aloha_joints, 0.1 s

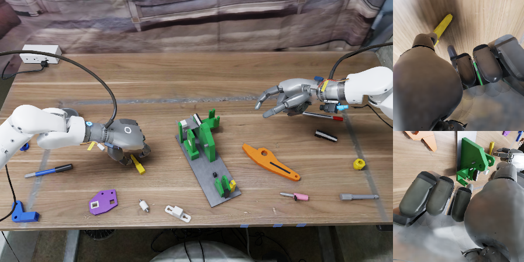R joints 39 -59 -130 -74 64 21 36, 566 -175 198, -44 75 -49, -83 -12 55, 57, tips -49 -128 237, -47 -198 238, -14 -141 137, 7 -140 130, 21 -146 122. L joints 4 58 68 -75 60 -52 10, 516 207 43, 14 10 -99, 55 -83 0, 25, tips -58 153 218, -59 187 219, -25 149 131, -6 151 126, 10 156 118. Camera 37 28 877, 57 -1 -82, -3 -100 0
[0.070, 1.004, 1.191, -1.304, 1.051, -0.916, 0.183, 0.27, -0.058, 0.153, 0.218, -0.059, 0.187, 0.219, -0.025, 0.149, 0.131, -0.006, 0.151, 0.126, 0.010, 0.156, 0.118, 0.676, -1.023, -2.266, -1.297, 1.119, 0.375, 0.636, 0.60, -0.049, -0.128, 0.237, -0.047, -0.198, 0.238, -0.014, -0.141, 0.137, 0.007, -0.140, 0.130, 0.021, -0.146, 0.122]

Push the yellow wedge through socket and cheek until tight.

[0.073, 0.987, 1.198, -1.277, 1.071, -0.913, 0.207, 0.28, -0.058, 0.153, 0.218, -0.059, 0.187, 0.219, -0.025, 0.149, 0.131, -0.006, 0.151, 0.126, 0.010, 0.156, 0.118, 0.676, -1.023, -2.266, -1.297, 1.119, 0.375, 0.636, 0.62, -0.049, -0.129, 0.237, -0.047, -0.197, 0.238, -0.014, -0.141, 0.137, 0.007, -0.140, 0.130, 0.021, -0.146, 0.122]
